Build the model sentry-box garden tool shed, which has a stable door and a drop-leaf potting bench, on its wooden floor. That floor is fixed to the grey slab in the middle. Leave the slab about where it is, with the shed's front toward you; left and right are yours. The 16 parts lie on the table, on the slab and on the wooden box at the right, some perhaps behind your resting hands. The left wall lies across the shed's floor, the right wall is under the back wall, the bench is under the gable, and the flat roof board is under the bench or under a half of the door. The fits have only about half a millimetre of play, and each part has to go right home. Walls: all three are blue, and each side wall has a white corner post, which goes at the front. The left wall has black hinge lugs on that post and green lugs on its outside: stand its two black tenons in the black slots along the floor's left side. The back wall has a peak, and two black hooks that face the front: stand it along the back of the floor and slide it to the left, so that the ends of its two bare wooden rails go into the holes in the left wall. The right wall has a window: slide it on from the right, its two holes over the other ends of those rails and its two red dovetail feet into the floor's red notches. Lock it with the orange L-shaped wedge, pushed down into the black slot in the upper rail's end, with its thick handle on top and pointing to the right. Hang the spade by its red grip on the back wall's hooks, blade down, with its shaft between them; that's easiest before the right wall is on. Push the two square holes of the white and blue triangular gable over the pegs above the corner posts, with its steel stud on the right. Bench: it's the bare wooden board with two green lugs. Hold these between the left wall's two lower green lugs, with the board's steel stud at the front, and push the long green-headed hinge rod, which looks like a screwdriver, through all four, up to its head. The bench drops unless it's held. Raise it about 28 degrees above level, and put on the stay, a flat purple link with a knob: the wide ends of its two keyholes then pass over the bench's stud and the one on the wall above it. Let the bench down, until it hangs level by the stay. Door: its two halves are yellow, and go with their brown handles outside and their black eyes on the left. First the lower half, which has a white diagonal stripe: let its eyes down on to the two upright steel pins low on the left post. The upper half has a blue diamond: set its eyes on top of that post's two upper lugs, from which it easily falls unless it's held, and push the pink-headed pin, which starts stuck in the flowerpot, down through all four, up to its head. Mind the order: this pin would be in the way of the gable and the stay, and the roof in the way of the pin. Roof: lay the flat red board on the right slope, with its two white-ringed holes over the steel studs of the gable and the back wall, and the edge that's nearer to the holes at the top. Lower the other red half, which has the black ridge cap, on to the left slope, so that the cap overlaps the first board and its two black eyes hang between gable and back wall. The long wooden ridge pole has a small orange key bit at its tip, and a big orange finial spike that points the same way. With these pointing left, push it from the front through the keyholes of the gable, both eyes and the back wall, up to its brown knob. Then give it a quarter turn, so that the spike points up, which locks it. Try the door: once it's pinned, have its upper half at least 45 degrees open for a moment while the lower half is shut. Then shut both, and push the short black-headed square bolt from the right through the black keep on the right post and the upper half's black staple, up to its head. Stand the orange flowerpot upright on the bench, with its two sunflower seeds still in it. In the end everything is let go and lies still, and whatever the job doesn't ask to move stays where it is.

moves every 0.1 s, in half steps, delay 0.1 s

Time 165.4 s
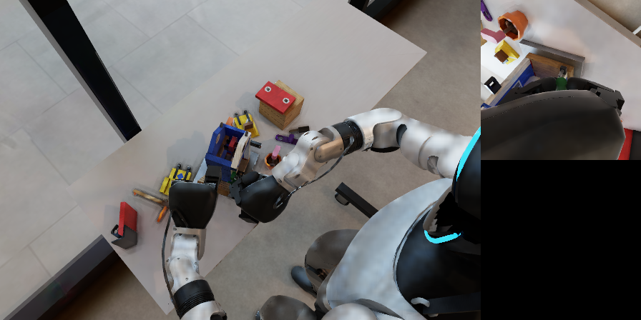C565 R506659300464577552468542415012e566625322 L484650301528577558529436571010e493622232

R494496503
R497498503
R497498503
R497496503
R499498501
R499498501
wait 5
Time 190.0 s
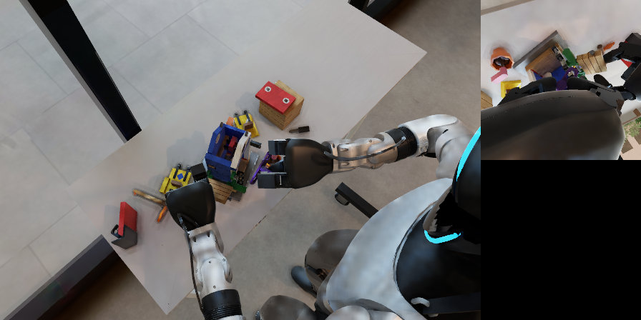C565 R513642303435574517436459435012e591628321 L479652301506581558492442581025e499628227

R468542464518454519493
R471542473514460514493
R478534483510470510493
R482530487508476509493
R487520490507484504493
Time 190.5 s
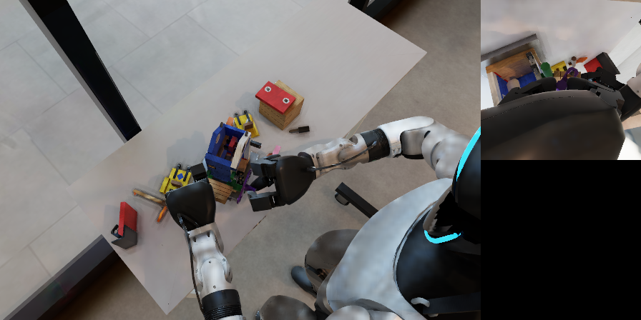C565 R507649297423563503464460416012e583630321 L479652301506581558492442581025e499628227

R490516493504490501493
R494508494
R497504494
R499502496
R497502494
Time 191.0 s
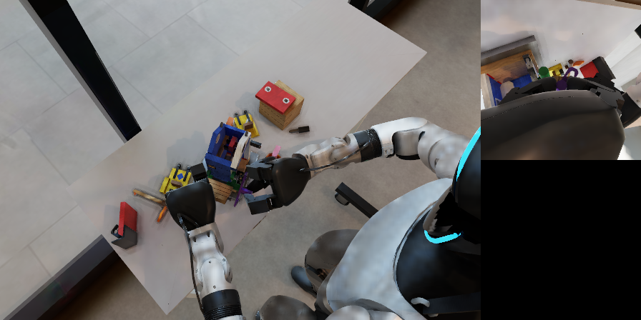C565 R506652297422562501469461413012e581630321 L479652301506581558492442581025e499628227

R499502496
hold
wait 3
R497500500
R494500500501496501493
R490500501
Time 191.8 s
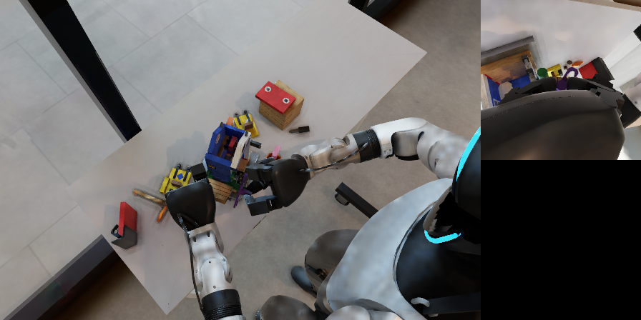C565 R505652296421562500470462413012e580630321 L479652301506581558492442581025e499628227

R489500505
R489500505
R491500506
R493500504
R496498504
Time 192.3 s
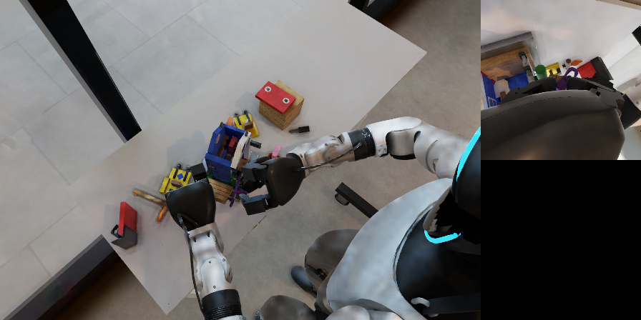C565 R503652297421562499472463412012e578630321 L479652301506581558492442581025e499628227

R496498504
R499496504
R497496506
R499496504
R496494504
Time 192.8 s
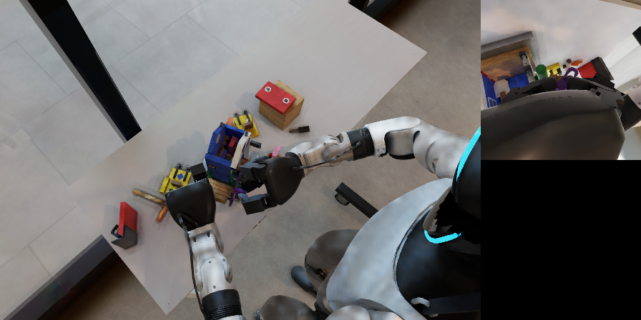C565 R503652297421562499472463412012e577630321 L479652301506581558492442581025e499628227

R497496506
R497496506
R497494506
R497494506
R494498503
R493502501
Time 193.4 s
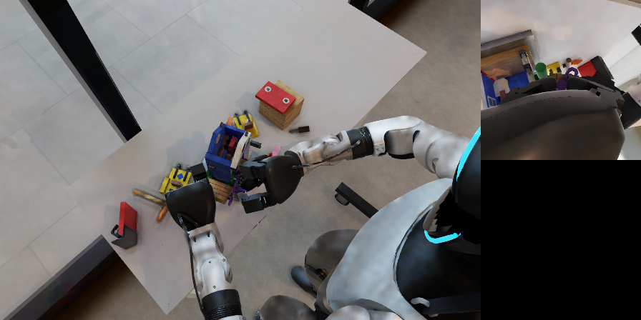C565 R502652298421562499472462412012e577630321 L479652301506581558492442581025e499628227

R493502501
R493500501
R496500501
hold
hold
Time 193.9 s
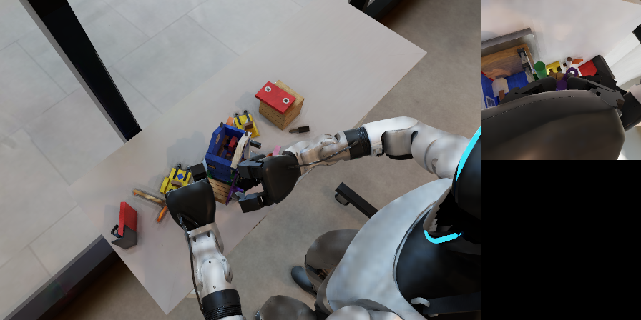C565 R501652298421562499471462412012e576630321 L479652301506581558492442581025e499628227

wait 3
R501502499504500499493 L499504499500500500496
R501504499507498496493 L499508496503500500500
R500506497513498496493 L497514494506500497500
R501508496514498495493 L500516494506500497500
R500508497516500493493 L500516497507500496510
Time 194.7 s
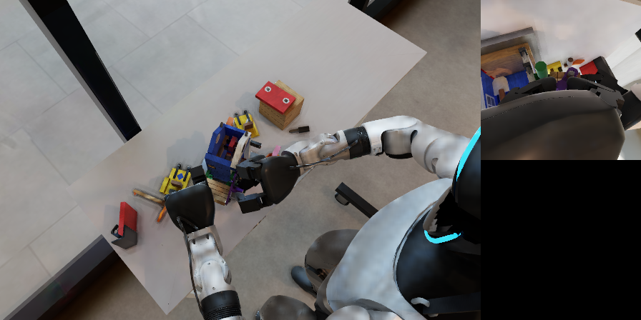C565 R501653298422563501471466410012e575629321 L478653300505580560492441580025e499628227

R500508497516500493493 L501516499507500496511
R503508497516498493493 L503516497507500496508
R503508497514498495493 L503514497507500496507
R501506499511498495493 L503512500507500496507
R501506499510500496493 L503510500504502496507
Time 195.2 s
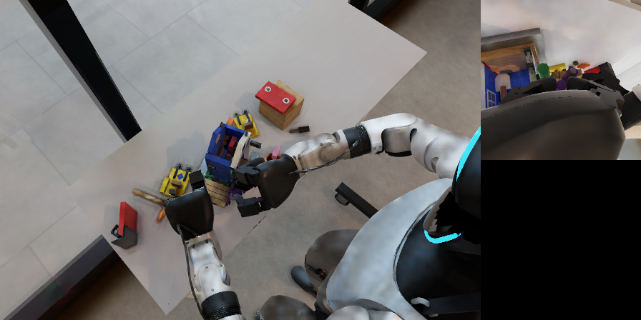C565 R501654298425565508470477407012e575629322 L478656299506577564491437577029e500629227

R501504499506500497493 L503508500501502496506
L504504501500502497505
L503502503501500499505
L503500503501500499505
hold
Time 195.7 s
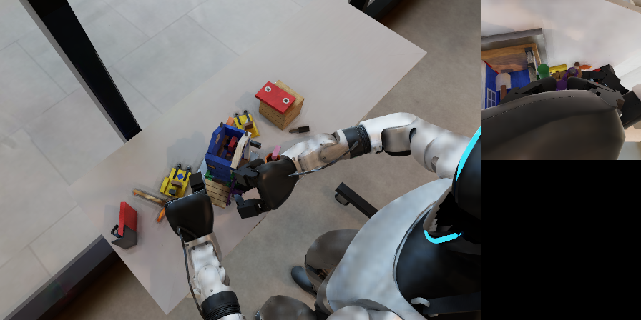C565 R501654298426566510470480407012e575628322 L478657299508576565490436576031e500630228

hold
hold
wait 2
R501502501500500500530
R500502500500500500530
R500502500500500500521
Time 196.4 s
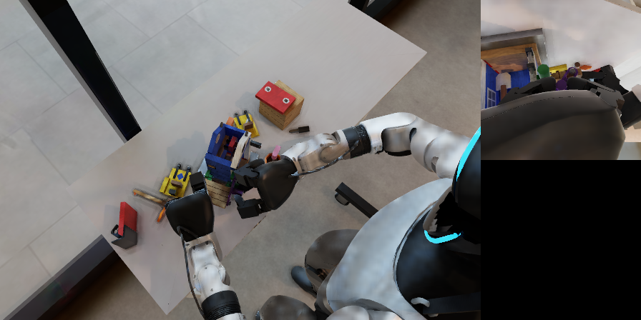C565 R501654298426566510470480407017e575628322 L478657299508576565490436576031e500630228

R500500500500500500514
R501502501500500500510
R500502503500502497508
R500502503501502499506
R500502503501502499506
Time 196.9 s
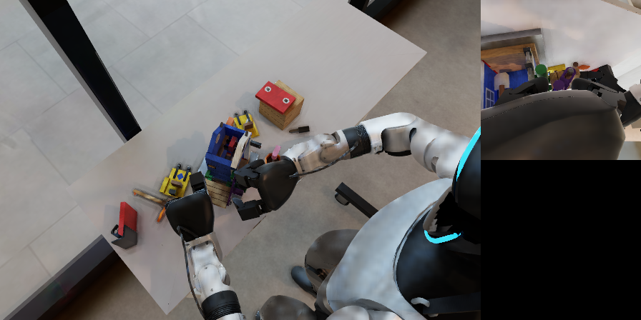C565 R501654297425566509471480407029e575628322 L478657299508576565490436576031e500630228

R501500501500500500505
R501500501500500500505
R507494502500500500505 L497496494
R513490499499500499505 L495490489
R526474498497500500505 L492478474500502497500
R534460495494500503505 L488470464500502494500
R541450516494506503500 L491456459495510474500
